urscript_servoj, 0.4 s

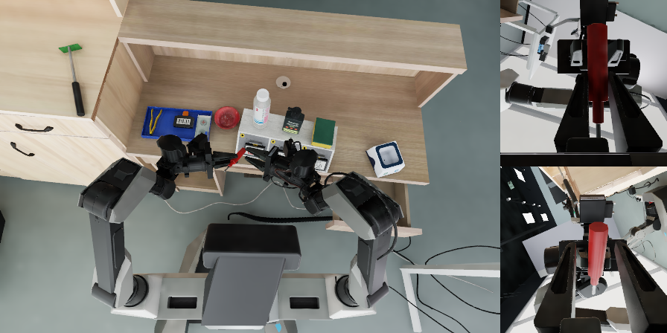R joints 34 116 -40 -69 26 99, 357 -18 260, 49 85 -18, -37 2 -93, 32. L joints -25 122 -45 -68 -56 -97, 341 26 265, 14 -99 -9, 38 -3 92, 15. Camera 54 -10 1018, 33 -1 -94, 0 -100 1
servoj([0.6003, 2.0255, -0.6914, -1.2020, 0.4480, 1.7253]) # right
rq_move(178) # right
servoj([-0.4315, 2.1254, -0.7915, -1.1788, -0.9801, -1.6922]) # left
rq_move(217) # left

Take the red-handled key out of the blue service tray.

servoj([0.6247, 2.0601, -0.7442, -1.1778, 0.4251, 1.7289]) # right
rq_move(177) # right
rq_move(255) # left
